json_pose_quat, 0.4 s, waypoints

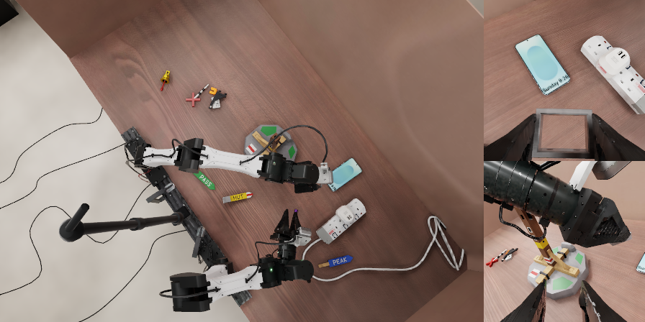R 309 -225 223, 68 71 -19, 63 -70 -34, 24. L 459 -190 175, 53 -45 -72, -58 -81 8, 43. Camera 181 -132 1406, 8 12 -99, 81 -58 0
{"right": {"position": [0.309, -0.225, 0.223], "rotation": [0.348, -0.751, -0.173, -0.534], "gripper": 0.024}, "left": {"position": [0.459, -0.190, 0.175], "rotation": [0.150, 0.889, -0.267, 0.342], "gripper": 0.043}}

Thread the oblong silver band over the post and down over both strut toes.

{"left": {"position": [0.461, -0.157, 0.271], "rotation": [0.164, 0.883, -0.190, 0.396], "gripper": 0.032}}
